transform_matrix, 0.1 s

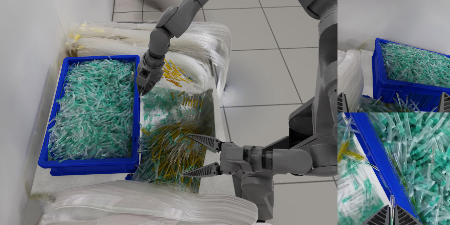R 618 -26 158, 28 5 -96, 95 -18 27, 4. L 360 257 244, 94 0 -35, 11 -94 31, 119. Camera 328 649 1068, 14 -55 -83, -97 -25 0
right matrix: 0.153 0.946 0.284 0.618 0.983 -0.175 0.055 -0.026 0.101 0.271 -0.957 0.158; gripper: 0.004
left matrix: 0.326 0.113 0.938 0.360 0.329 -0.944 -0.001 0.257 0.886 0.310 -0.345 0.244; gripper: 0.119

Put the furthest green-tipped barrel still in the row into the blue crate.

right matrix: 0.090 0.940 0.329 0.653 0.990 -0.121 0.075 -0.024 0.110 0.319 -0.941 0.163; gripper: 0.000
